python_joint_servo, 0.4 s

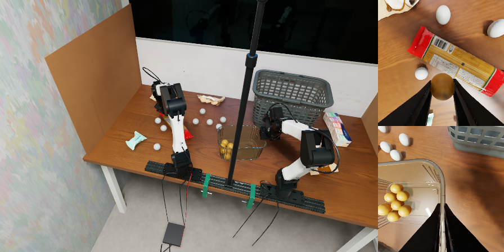R joints 20 71 41 -29 -5 7, 282 -136 122, 47 25 -85, 27 -95 -13, 7. L joints 33 106 77 -45 13 52, 350 444 109, 35 -2 -94, -31 -95 -9, 34. Camera -691 41 1022, 71 18 -68, 25 -97 0
right.servo_j([0.346, 1.230, 0.716, -0.498, -0.082, 0.121])
right.gripper.move(0.007)
left.servo_j([0.585, 1.849, 1.336, -0.790, 0.232, 0.899])
left.gripper.move(0.034)

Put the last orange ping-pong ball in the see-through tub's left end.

right.servo_j([0.349, 1.235, 0.716, -0.511, -0.079, 0.122])
right.gripper.move(0.000)
left.servo_j([0.442, 1.674, 1.259, -0.826, 0.132, 0.940])
left.gripper.move(0.027)
